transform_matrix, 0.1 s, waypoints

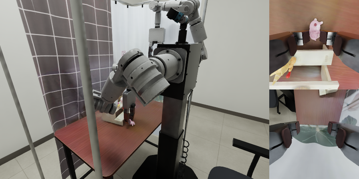R 373 -411 491, 0 4 -100, 100 -1 0, 101. L 335 66 24, 1 0 -100, -17 99 0, 30. Camera -249 797 651, 55 -76 -34, -81 -59 0
right matrix: 0.010 1.000 -0.002 0.373 0.999 -0.010 0.041 -0.411 0.041 -0.003 -0.999 0.491; gripper: 0.101
left matrix: -0.986 -0.168 0.008 0.335 -0.168 0.986 -0.001 0.066 -0.008 -0.003 -1.000 0.024; gripper: 0.030

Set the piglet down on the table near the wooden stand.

right matrix: 0.010 1.000 -0.004 0.373 0.999 -0.010 0.041 -0.411 0.040 -0.004 -0.999 0.491
left matrix: -0.983 -0.181 0.006 0.332 -0.181 0.983 0.006 0.066 -0.007 0.005 -1.000 0.018; gripper: 0.029
